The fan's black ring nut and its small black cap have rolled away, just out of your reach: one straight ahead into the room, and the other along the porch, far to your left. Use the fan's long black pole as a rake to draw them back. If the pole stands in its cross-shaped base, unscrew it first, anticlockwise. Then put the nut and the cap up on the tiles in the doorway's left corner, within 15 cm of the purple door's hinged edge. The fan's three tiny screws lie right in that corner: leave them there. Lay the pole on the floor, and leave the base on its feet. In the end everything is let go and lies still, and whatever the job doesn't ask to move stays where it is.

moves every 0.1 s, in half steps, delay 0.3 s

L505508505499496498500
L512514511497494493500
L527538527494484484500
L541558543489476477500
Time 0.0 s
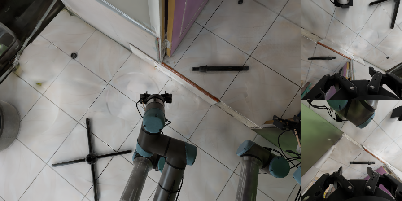C580 R643725266501587548400499503087 L494722297500587550400499501088

L563588564484464465500
L580610581478454456500
L595630594473444450500
L603642603468438445500
L608650608466434445500
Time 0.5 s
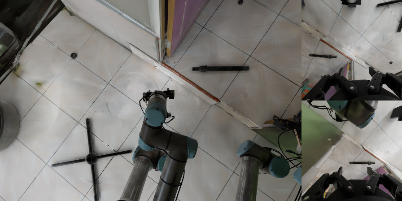C580 R643725266501587548400499503087 L499729302503588547401508492088

L612654609462432446500
L614656609459432447500
L614658609456430451500
L614658609456430453500
L615656612453430454500
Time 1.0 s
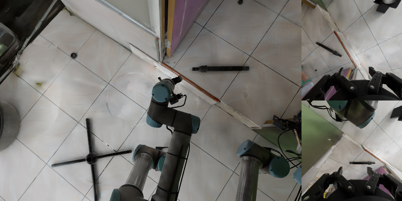C580 R643725266501587548400499503087 L514749317516592535414530459088

L615656614451430455500
L615656614449430457500
L613656613446430460500
L612656615443430462500
L606648609444434466500
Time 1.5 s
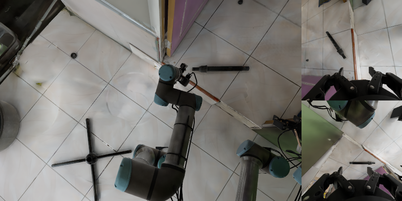C580 R643725266501587548400499503087 L531773334529593521444534424088

L599640604446438469500
L584620590453448474500
L570604578458456478500
L552580560467466484500
L539558544474476488500
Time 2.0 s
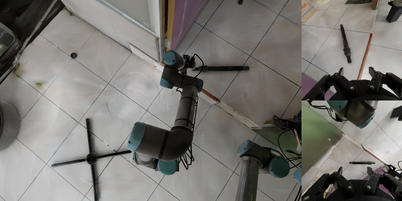C580 R643725266501587548400499503087 L548795350542590507480517403088

L524538528483484492500
L514522518491490496500
L508512510495496497500
L503506505
L501502502
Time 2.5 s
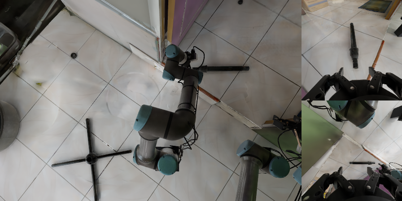C580 R643725266501587548400499503087 L555807359549587500498501400088

hold
hold
hold
hold
L509510498500500500463
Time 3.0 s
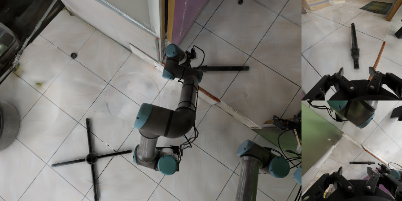C580 R643725266501587548400499503087 L556808360550586499499499400088

L515518495500500502463
L531538491502500500463
L544554488
L546564488500500500479
L547568493500500500494
L540562495
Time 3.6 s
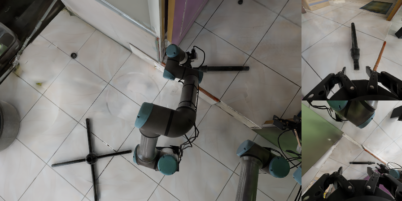C580 R643725266501587548400499503087 L558810360550586499499500400064

L534554496
L523538497
L515524497
L509514498
L504508499
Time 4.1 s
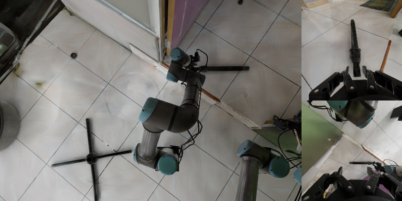C580 R643725266501587548400499503087 L564819359550586499499500400050

L502504499
hold
hold
hold
hold
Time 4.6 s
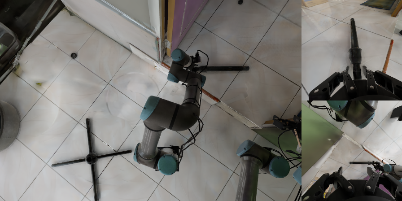C580 R643725266501587548400499503087 L565821359550586499499500400051

L498498500500500500460
L500496500500500500460
L500496500500500500460
hold
L500496500500500500466
L500496502500500500474
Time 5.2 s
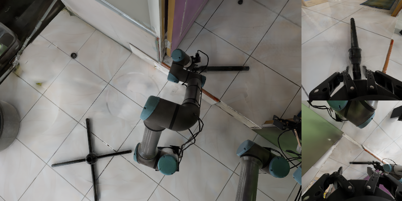C580 R643725266501587548400499503087 L565821358550587499499500400043

L500498502500500500474
L500498502500500500474
hold
hold
hold
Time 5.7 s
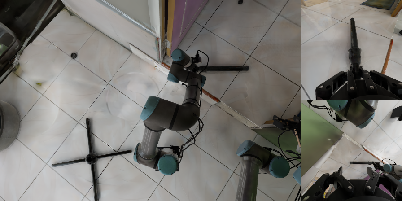C580 R643725266501587548400499503087 L565821358550587499499499400027

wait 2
L504488499501500502490
L506474499
L519436498500500508490
L529404499501500513490
L544368498500500518490
L556342499501500523490
L568326498500500525490
L577318498500500527490
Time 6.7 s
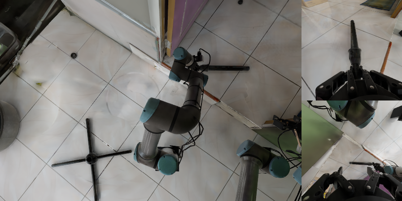C580 R643725266501587548400499503087 L567815359548588499499500400027

L585314496500500527490
L590314495499500529490
L596316496499500529490
L600318495501500529490
L604320496501500529490
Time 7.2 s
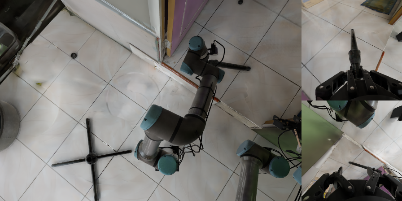C580 R643725266501587548400499503087 L577789359536593499500500400027

L604322496502500527490
L589334497501500523490
L573346495500500518490
L543354494499500512490
L518360492500498508490
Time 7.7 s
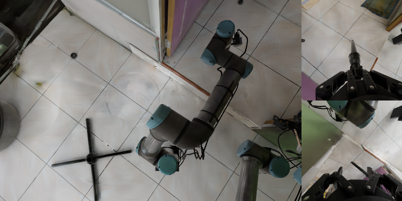C580 R643725266501587548400499503087 L592762359522598500500500400027

L467368482502494511490
L424374472505490515490
L377390456507486522490
L338398445510482525490
L311420439514480528490
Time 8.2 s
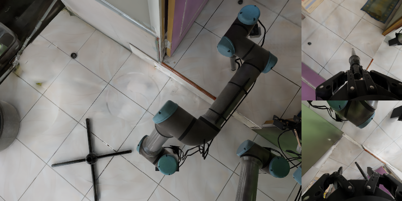C580 R643725266501587548400499503087 L597739358515599500501500400027

L294438435513478530490
L284458432515478530490
L279472433517478531490
L277490435518478529490
L275502436518478529490
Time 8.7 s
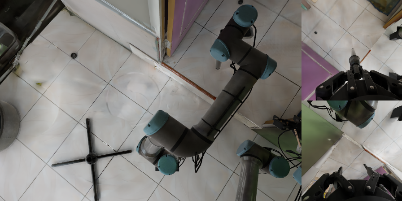C580 R643725266501587548400499503087 L574725350502600507509506401027

L275518443521478525490
L274530446521478525490
L274544455522478522490
L277556461522480522490
L279570470523480518490
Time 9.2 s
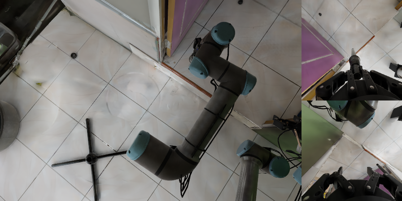C580 R643725266501587548400499503087 L540723341486598515519518403027

L283582479523482518490
L286592490523482514490
L288600499523484514490
L292606510524484512490
L293610517524484510490
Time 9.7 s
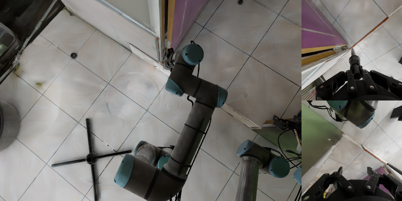C580 R643725266501587548400499503087 L507731336474593524526531409027

L295610525524484510490
L296612530526486510490
L296612536526486510490
L296612538527486508490
L295610542527486508490
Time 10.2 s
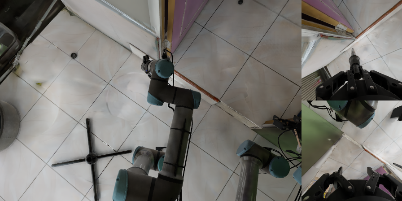C580 R643725266501587548400499503087 L479745337467589532531543415027

L294608544527486508490
L294606544527486508490
L294604546527486508490
L292602545527488508490
L292600545527488508490
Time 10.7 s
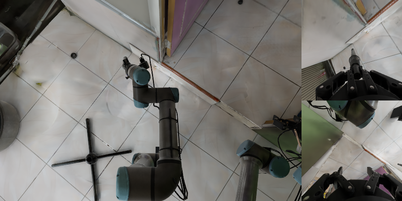C580 R643725266501587548400499503087 L445763345460581543535557425027

L290598545527488508490
L290594547529488509490
L288594544529488509490
L288592544529488509490
L289594540529488509490
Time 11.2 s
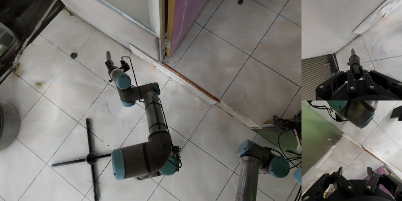C580 R643725266501587548400499503087 L414778352454573551537568437027

L287594538527488508490
L292594535527488508490
L295596532525490508490
L319592527521492507490
L341588520517494506490
